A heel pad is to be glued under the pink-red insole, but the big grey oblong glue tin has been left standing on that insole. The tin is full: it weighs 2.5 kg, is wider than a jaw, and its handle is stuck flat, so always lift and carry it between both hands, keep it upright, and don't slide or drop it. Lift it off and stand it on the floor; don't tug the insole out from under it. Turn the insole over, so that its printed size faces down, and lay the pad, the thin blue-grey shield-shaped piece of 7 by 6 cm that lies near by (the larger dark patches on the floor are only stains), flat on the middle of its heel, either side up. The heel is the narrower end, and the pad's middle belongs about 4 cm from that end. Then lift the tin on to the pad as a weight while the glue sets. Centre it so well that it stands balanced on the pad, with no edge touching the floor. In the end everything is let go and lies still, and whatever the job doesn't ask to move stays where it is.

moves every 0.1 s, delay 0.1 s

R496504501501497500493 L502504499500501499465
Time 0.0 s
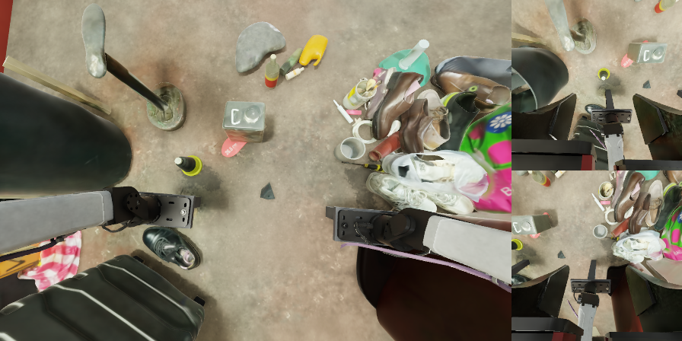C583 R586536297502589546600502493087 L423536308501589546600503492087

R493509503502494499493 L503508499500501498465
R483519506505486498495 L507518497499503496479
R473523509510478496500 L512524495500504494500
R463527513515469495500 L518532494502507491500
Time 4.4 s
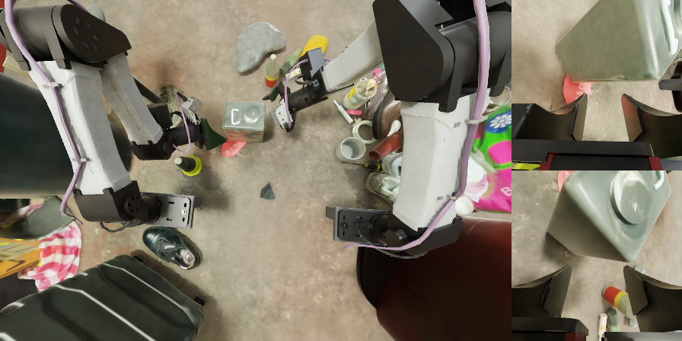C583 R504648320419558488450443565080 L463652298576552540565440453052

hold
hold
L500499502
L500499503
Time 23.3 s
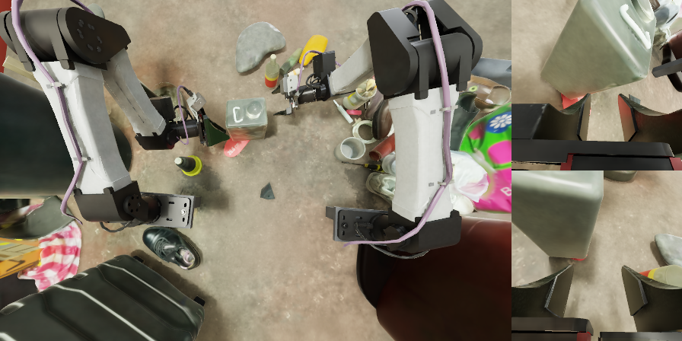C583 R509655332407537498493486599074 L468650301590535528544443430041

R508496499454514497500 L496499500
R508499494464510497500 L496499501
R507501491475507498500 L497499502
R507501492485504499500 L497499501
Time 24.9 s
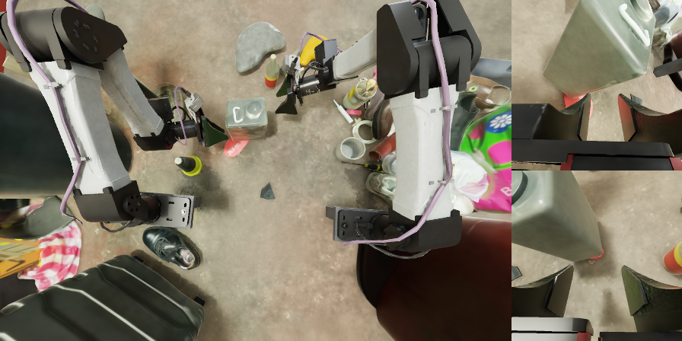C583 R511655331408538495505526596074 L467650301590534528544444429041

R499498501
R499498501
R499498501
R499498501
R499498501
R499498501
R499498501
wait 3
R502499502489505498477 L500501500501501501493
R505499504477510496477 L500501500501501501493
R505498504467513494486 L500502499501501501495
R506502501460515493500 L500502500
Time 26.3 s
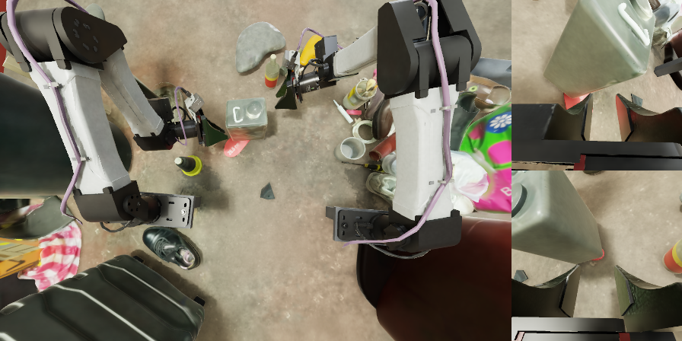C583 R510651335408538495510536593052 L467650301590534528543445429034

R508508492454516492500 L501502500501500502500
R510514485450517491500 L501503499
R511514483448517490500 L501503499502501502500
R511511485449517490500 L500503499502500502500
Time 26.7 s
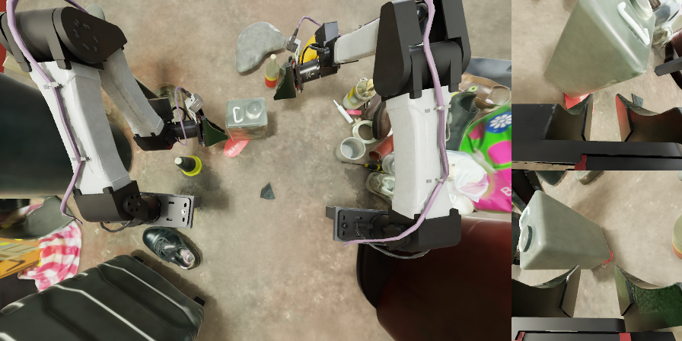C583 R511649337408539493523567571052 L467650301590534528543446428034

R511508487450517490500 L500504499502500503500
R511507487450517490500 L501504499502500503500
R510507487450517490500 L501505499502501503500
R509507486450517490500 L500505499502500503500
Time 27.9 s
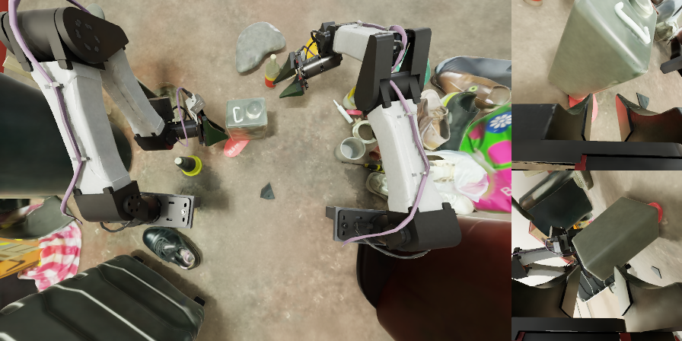C583 R511644337410541482544576452052 L467650302589535529543451424034

R473515461457501480500 L500508495500500503500
R473516460465498481500 L500508495500499504500
R485515467474498485500 L500507495500499504500
R497515478482499488500 L500507495500499503500
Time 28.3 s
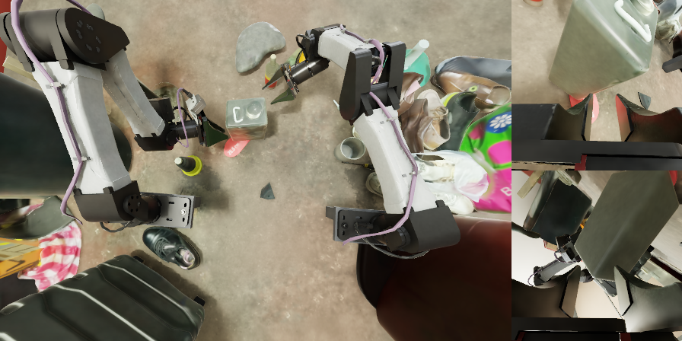C583 R501644329416544469552552433052 L467651301589535529544453423034

R505515485487500490500 L500507495
R507515486490500492500 L500505496
R507515485491500492500 L500503498
R507515486491499493500
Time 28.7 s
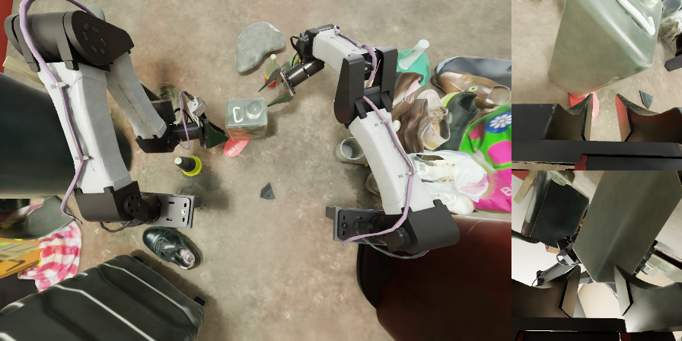C583 R501645327417545466554546429052 L467652300588537529545453424034

R505508492495499495500
hold
R502501497
R502502496
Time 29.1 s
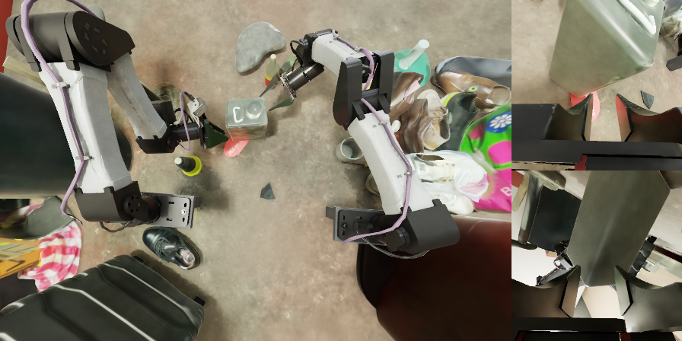C583 R502647325419547464556541428052 L467653300588538530545454424034

R501501497
R501502498
R501502499
hold
hold
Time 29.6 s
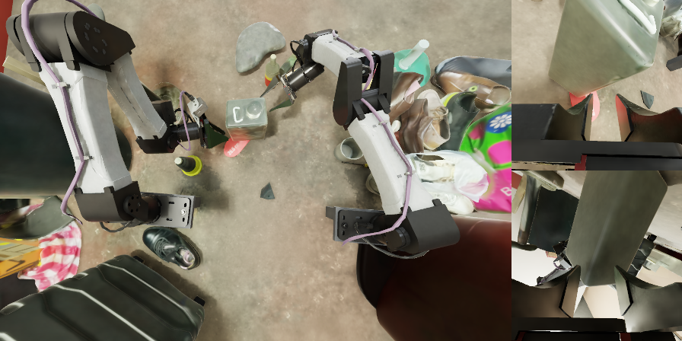C583 R502647325420547463557540428052 L467653300588538530545454424034

R500502500
hold
hold
R500499502
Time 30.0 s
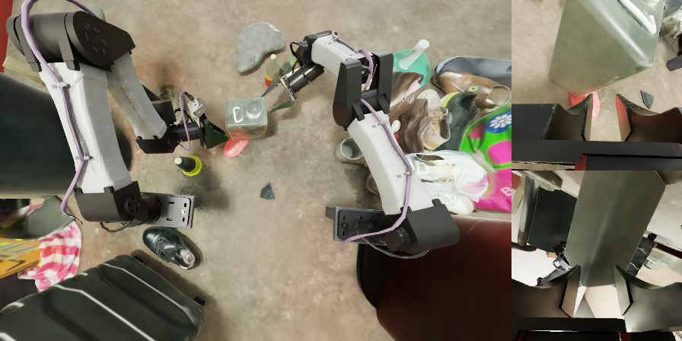C583 R502648324420547463557539427052 L467653300588538530545454424034

R500499502
hold
hold
hold
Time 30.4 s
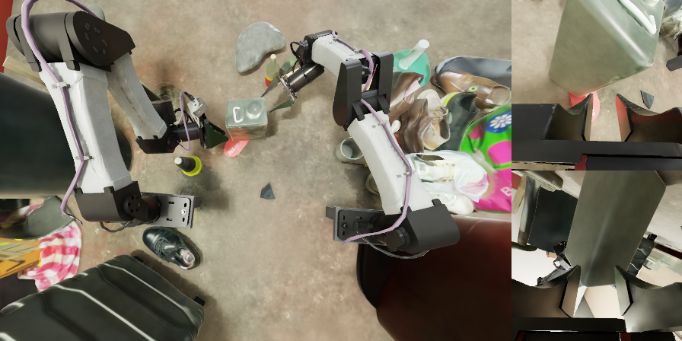C583 R502647325420547463556539427052 L467653300588538530545454424034

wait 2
R496500498 L504499502
R492501496501500500500 L507499504
R489500495 L510499506
R485491501505500500500 L509500509
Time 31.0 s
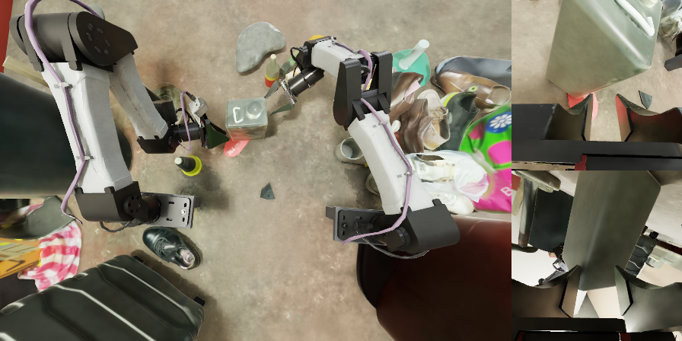C583 R503650322418544463554536424052 L469652299589537528544452424034

R482490501507498499500 L508499512
R479490499506497499500 L507498516503498500500
R475489494505495500500 L506496518506499500500
R472489489503494501500 L506494520508500499500
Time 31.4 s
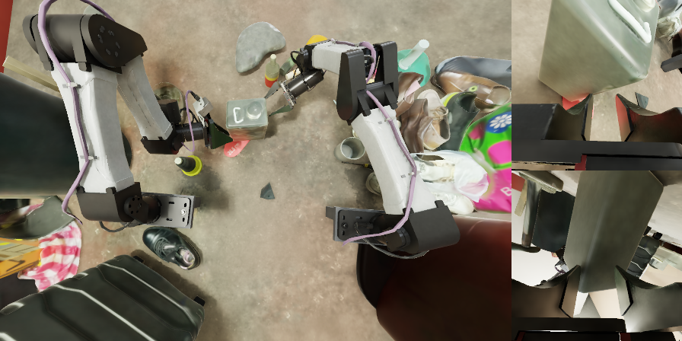C583 R501651322418545465553537424052 L471652299588538527544450425034

R469483484500493502500 L509489523512503498500
R465479479498493504500 L512484527516505497500
R468479480498493504500 L512484526516505497500
R469479481498493504500 L511484526516505497500
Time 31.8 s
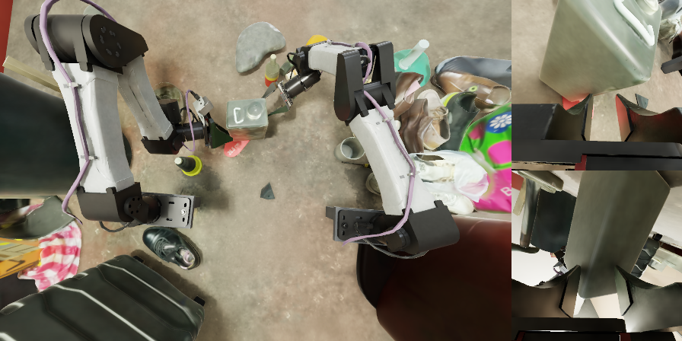C583 R500651322418545464553538424052 L471652300588538528545450426034

R470480481498493504500 L511484526516505497500
R470480481498493504500 L511484526516505497500
R469479481498493504500 L511484526516505497500
R469479481498493504500 L511484526516505497500
R469479481498493504500 L511484526516505497500
R470479481498493504500 L511484526516505497500
R471480483498493503500 L510484529516505497500
R473480485499494503500 L510485532516504497500
R475481486500494502500 L509485535515504497500
R476482488500494502500 L508485538515503498500
R476482488500494502500 L508485537516504498500
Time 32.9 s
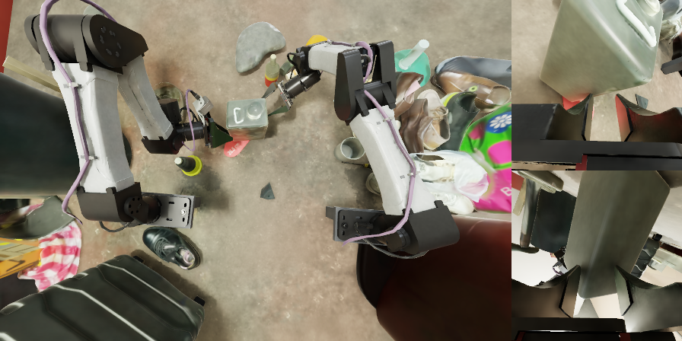C583 R500651322418545464553538425052 L471652300588538528545449427033

R476481488500494502500 L508485536516504498500
R500500500500500500500 L500500500500500500500
L500500500500500500500
hold
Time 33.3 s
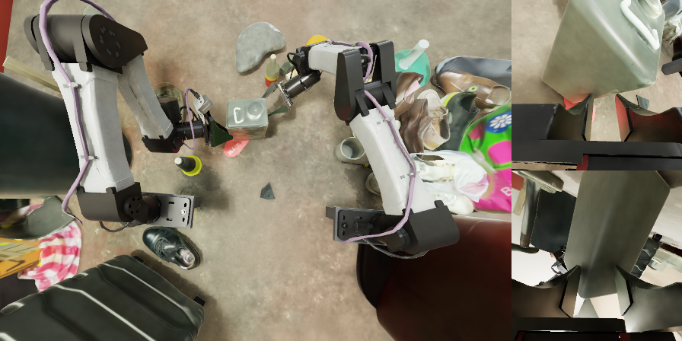C583 R500651322418545465553538425052 L471653301588538528545449426033

R497499498
R500499500 L497499500
R504499502 L494499498
R504496502501499499500 L494499499502500500500
R503494499501498498500 L495499499503501500500
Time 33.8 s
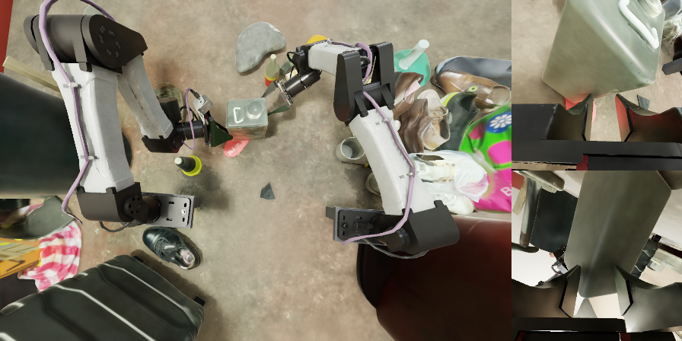C583 R499650323418545465554540425052 L471653301588538529545450426033

R503492499501498498500 L496499500503501500500
R503489501502497497500 L497498501504501500500
R503489501502497497500 L497498501503501500500
R501489500501498497500 L499498501
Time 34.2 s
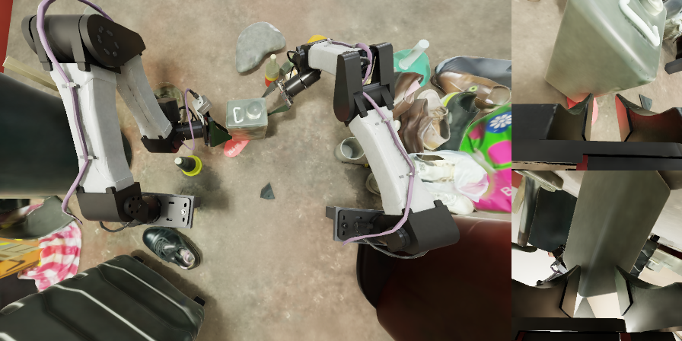C583 R500650322419546464555540427052 L470653302588538529546452425033

R498491499 L501498502
R498491499 L501498502
R499491500 L501498502
R500491501 L500498503
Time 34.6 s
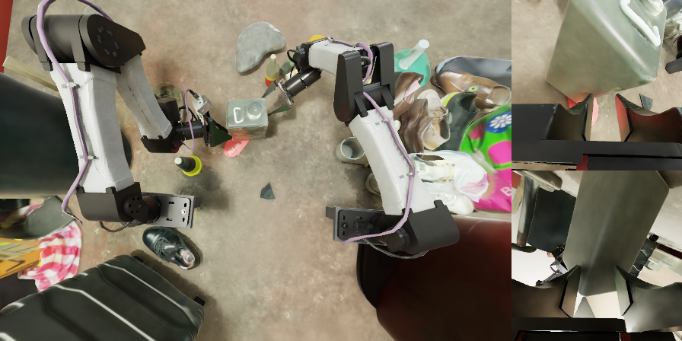C583 R500650322419546464555539426052 L470653302588538529546452425033

R499491501 L500498503
R500491502 L500498503
R499491502 L500498503
R499492502 L500498503
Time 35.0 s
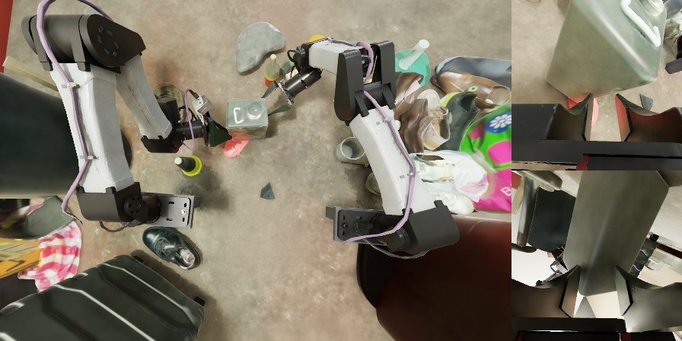C583 R500650322419546464555539426052 L470653302588538529545453425033

R499492502 L500498502
R498492502
R498493502
R498495502
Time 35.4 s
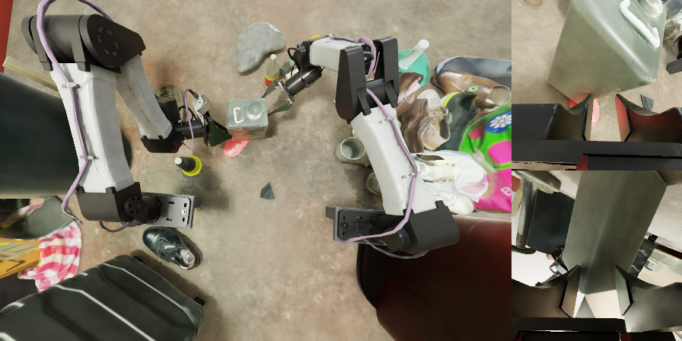C583 R501648322420548464556538427052 L470653302588537530545453424033

R498497501
R498498500
R498498500
R498498500
R498498501
R498498501
R498498501
R498498500
R499498501
R499498501
R499498501
hold
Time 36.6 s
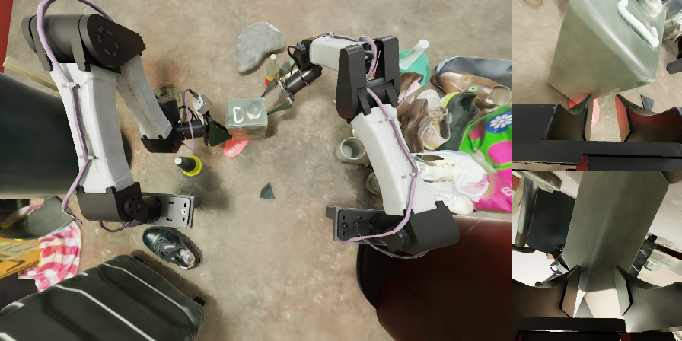C583 R500648322420548463557539428052 L470653302588537530545453424033

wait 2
R499501500 L501499502
R497501499 L503499503
R497501498499501501500 L504499504501501500500
R496502497 L504499506
R496502497 L503499506
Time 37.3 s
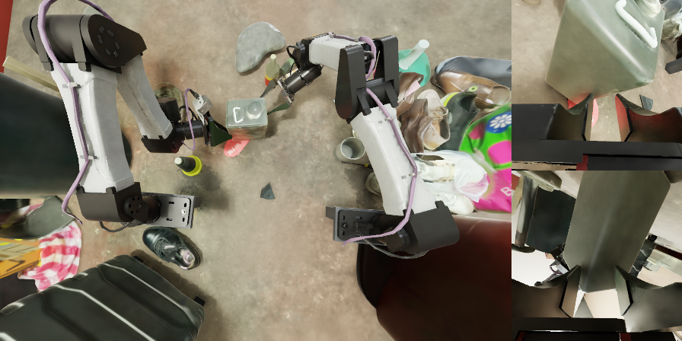C583 R500647322420548463557539427052 L471652302588537529545453424033

R496502498 L502499507
R496502498 L502499507
R496502498 L502499507
R497503498 L501499507
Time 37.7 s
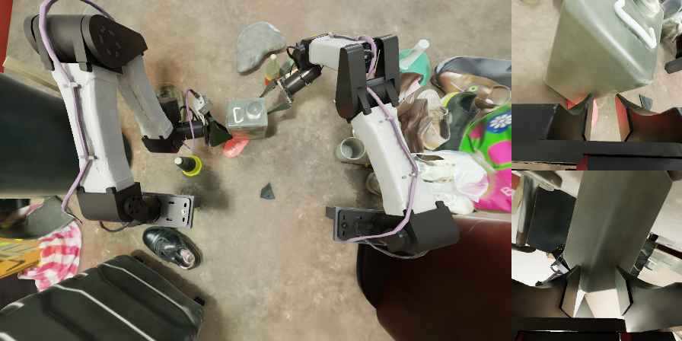C583 R499647322420547463556539427052 L471652302588537529545453424033

R497503498 L502499507
R498503498 L501499506
R498503498 L501499505
R497503499 L501499505
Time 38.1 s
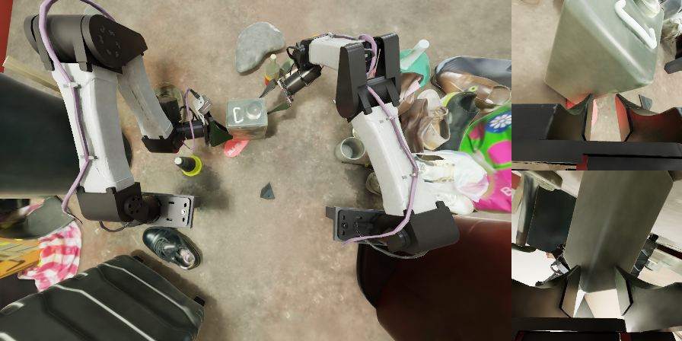C583 R499647322420547464556539427052 L471652302588537529545453424033

R498503498 L501499505
R492501494500498501500 L503498508503501499500
R486500489501497502500 L504497511505502498500
R479494484500495503500 L506493515509503497500
R471488479499494505500 L509489519512505495500
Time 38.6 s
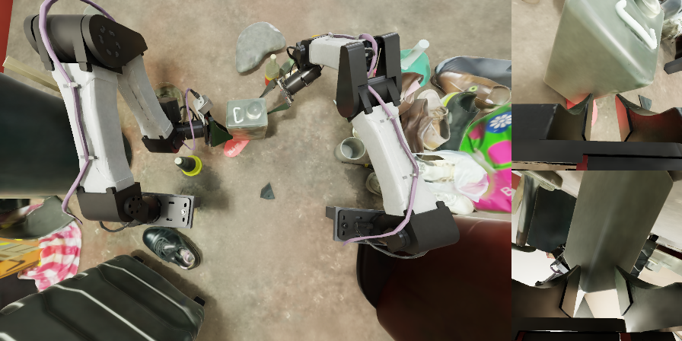C583 R499647322420548464556540427052 L471652302588537529545452425033

R464481474498493508500 L512482523515507494500
R457473470497492511500 L515476528519509492500
R458473470496492511500 L515476527519509493500
R458474471495492511500 L514476527520509493500
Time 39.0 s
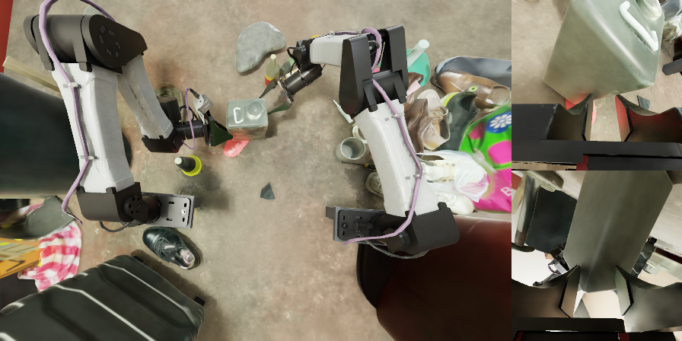C583 R500647322420549466556542429053 L471652302588537529545450426033

R458474471494492511500 L514476527520510493500
R458475471493492511500 L514476527520510493500
R458475471493492511500 L514476527520510493500
R458474471493492511500 L514477527520509493500
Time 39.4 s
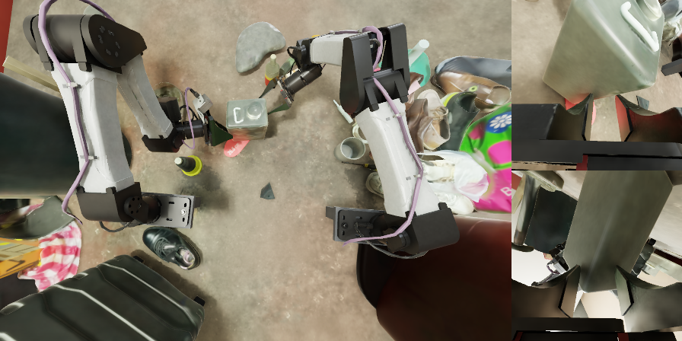C583 R499647322420550466556542429053 L471652302589537528545449426033

R458474471493492511500 L514476527521509494500
R458474471493492511500 L514476527521509494500
R458474471493492511500 L514476527521509494500
R458475470493492511500 L514476527521509494500
R458475471493492511500 L514476527521509494500
R458475470493492511500 L514476527521509494500
R458475470493492511500 L514476527521509494500
R456476470493492511500 L515476527521509494500
R455476469493492511500 L515476527521509494500
R455476469493492511500 L514476527521509494500
R455476469494492511500 L514476527521509494500
R455476469494492511500 L514477526521509494500
R454477469493492511500 L514477526521509494500
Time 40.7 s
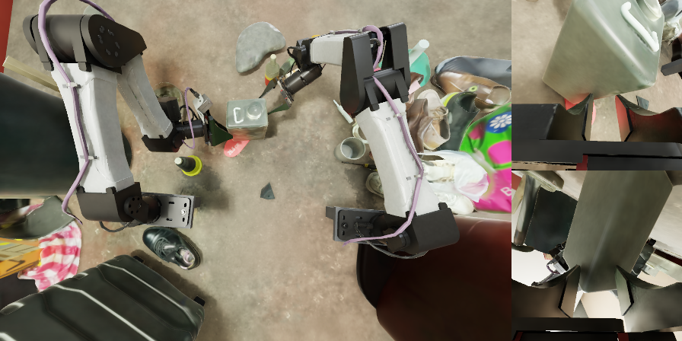C583 R500647322420550466556542429053 L471652302589537528545449426033

R454477469493492511500 L514477527521509494500
R454477469493492512500 L514477527521509494500
R454477469493492512500 L514477526521509494500
R454477469493492512500 L514476527521509494500
R454477469493492512500 L514477527521509494500
R454477469493492512500 L514477527521509494500
R454477469493492512500 L514477527521509494500
R454477469493492512500 L514477527521509494500
R449469465491491515500 L518468531524511492495
R443461462489491519500 L521459536528512491495
R444461462489491519500 L521459535528512491500
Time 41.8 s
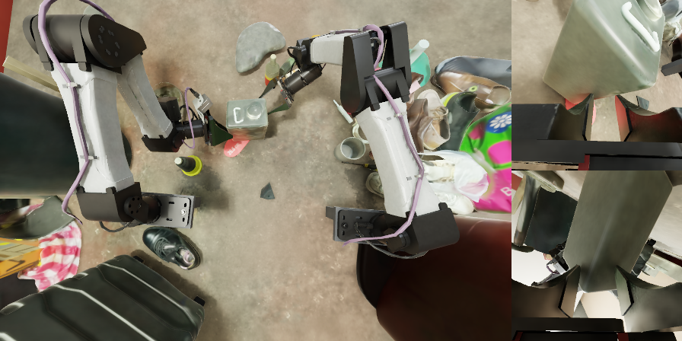C583 R499647322420550466556542429053 L471653302588537529545449427030

R444462462489491519500 L522459534528513491500
R444462462489491519500 L521459534528513491500
R444462462489491519500 L521459534528513491500
R444462462489491519500 L521459534528513491500
R444462462489491519500 L522459534528513491500
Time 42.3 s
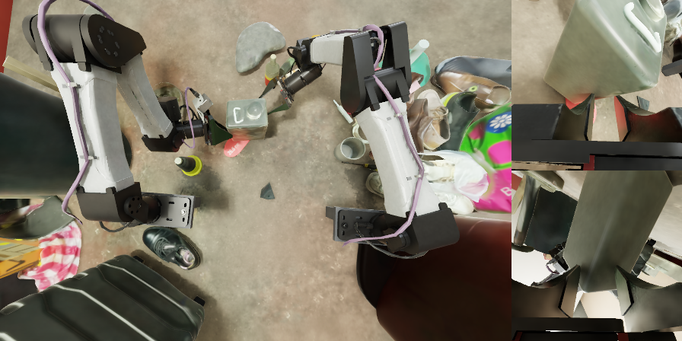C583 R499647322420550466556542429053 L471653302588537529545449427030

R444462462489491519500 L522459534528513491500
R444462462489491519500 L521459534528513491500
R440454459487491522500 L525450540532516490500
R436446456485491526500 L529441547535520490500
R436446457485491525500 L529441547535520489500
R436447457485491525500 L529442546535519488500
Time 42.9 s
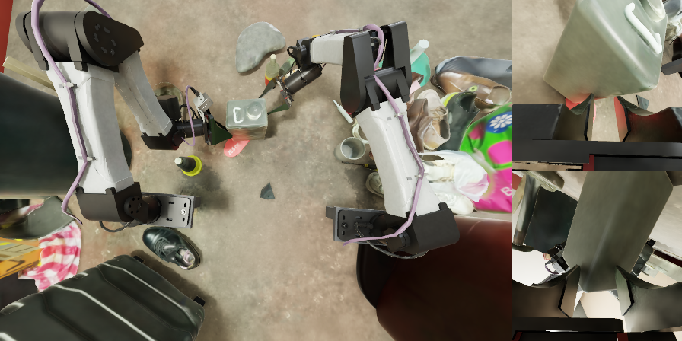C583 R499647322420550467556543430054 L471652302588540526545449427030

R437447457484491525500 L529442546536518487500
R437447456484491525500 L529442546537517486500
R437447457484491525500 L529442546537517486500
R437447457484491525500 L529442546537517486500
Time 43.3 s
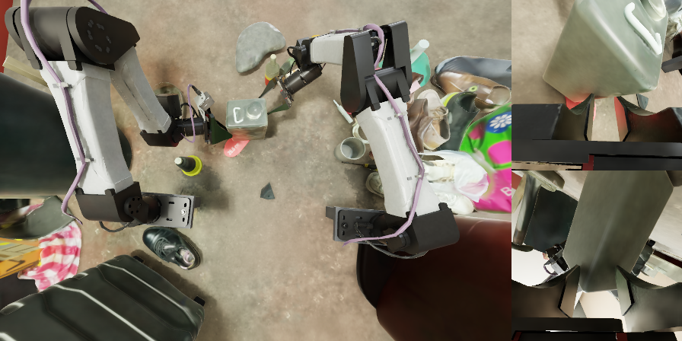C583 R499647322420550467556543430054 L471652302588540525545449427030

R437447457484491525500 L529442546537517486500
R437447457484491525500 L529442546537517486500
R437447457484491525500 L529442546537517486500
R435449457484491525500 L529441546537517486500
R433451458484491525500 L530441546537517486500
R431452459484491525500 L531440546537517486500
R429454459484491525500 L531440546537517486500
R427455460484491525500 L532439545537517486500
R426457459483491525500 L533439545537517485500
R426459458483491525500 L533438544537517485500
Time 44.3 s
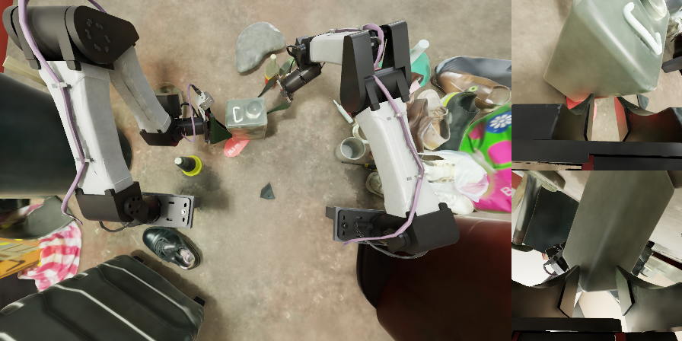C583 R499646323421551467557545431055 L471652303587542526546449428030

R426461456482491525507 L534438543537518485500
R425463455481491525500 L535437542538519485500
R424465454481491526500 L536437541538519485500
R424466453480491526500 L537436540538519484500
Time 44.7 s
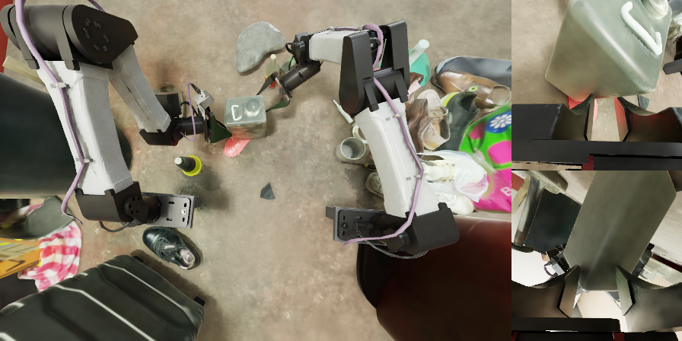C583 R498646325421552469557546432055 L470652304586543527548448429030

R425468451480491526500 L538436539538520484500
R500500500500500500500 L500500500500500500500
R500500500
R497499497 L501498501
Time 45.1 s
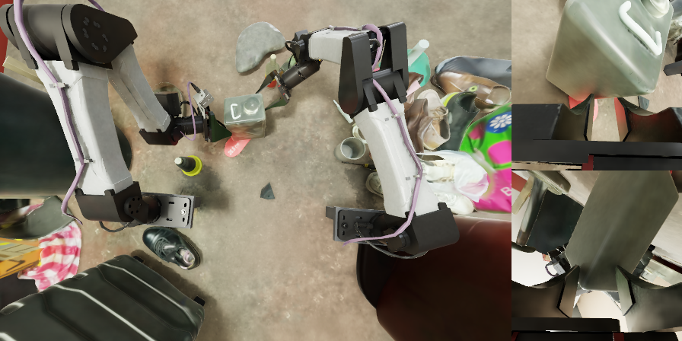C583 R497646326420552469556546432055 L470652304586543527549448430030

R495499496 L501497501
R495499496 L501497501
R497499495498499502500 L502498499502501499508
R500499493497499502500 L503499498502501499508
R503500492495500503500 L503499495502501499506
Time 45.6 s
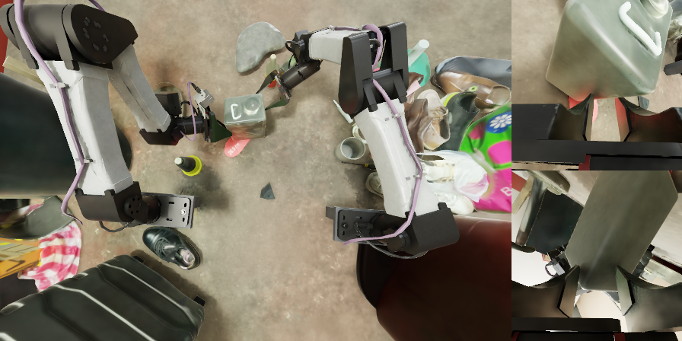C583 R498646326420552469557546432055 L471652304586543527548449429037

R506500492494500503500 L502499493
R507503493492501504500 L500499492
R508505494490502505500 L498498493504500499500
R508508496489502505500 L496498493504500499500
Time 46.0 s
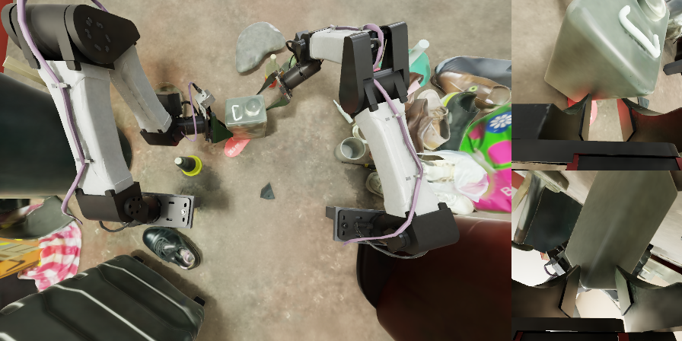C583 R498645326420551468557547432053 L471652304586543527548449428038

R508515494489502505514 L496499493503500499500
R508520491489503504500 L497500493
R509522489490502502495 L498500492
R510523489491502500486 L498501492
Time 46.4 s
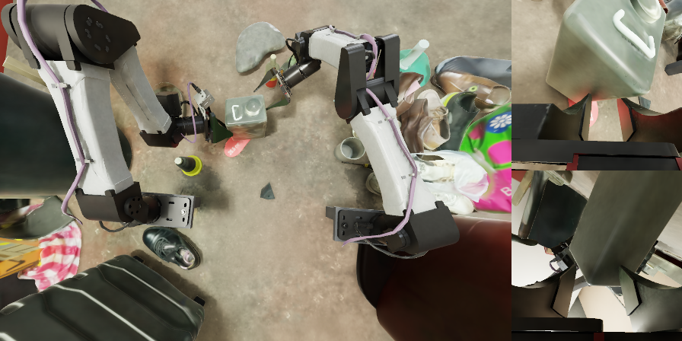C583 R498644326418546466555546430061 L471651304586542528548451427038

R509522491492502500491 L498501492
R508519493494502500500 L498502492
R508518494495502500500 L498503493
R508518494495502500500 L498504494
